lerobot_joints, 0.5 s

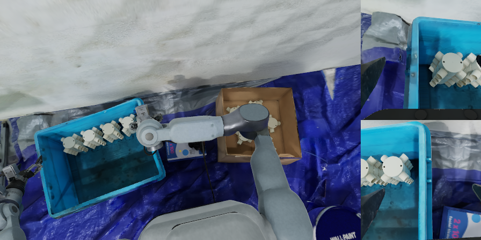R joints 5 81 -57 94 128 -12 81, 491 125 349, 46 11 -88, 14 -99 -5, 101. L joints 112 -28 -67 -82 -69 22 20, 417 663 329, 77 2 -63, 14 -98 14, 101. Camera 162 28 1364, 28 -6 -96, -21 -98 0
{"right_j1.pos": 5.4, "right_j2.pos": 80.8, "right_j3.pos": -56.6, "right_j4.pos": 94.1, "right_j5.pos": 128.4, "right_j6.pos": -12.1, "right_j7.pos": 81.5, "right_grip.pos": 100, "left_j1.pos": 112.4, "left_j2.pos": -28.3, "left_j3.pos": -67.2, "left_j4.pos": -82.3, "left_j5.pos": -68.6, "left_j6.pos": 21.5, "left_j7.pos": 19.6, "left_grip.pos": 100}

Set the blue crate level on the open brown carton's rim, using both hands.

{"right_j1.pos": 11.1, "right_j2.pos": 82.8, "right_j3.pos": -62.3, "right_j4.pos": 92.1, "right_j5.pos": 133.0, "right_j6.pos": -8.5, "right_j7.pos": 78.4, "right_grip.pos": 100, "left_j1.pos": 113.7, "left_j2.pos": -26.8, "left_j3.pos": -67.4, "left_j4.pos": -80.3, "left_j5.pos": -69.6, "left_j6.pos": 20.2, "left_j7.pos": 20.8, "left_grip.pos": 100}
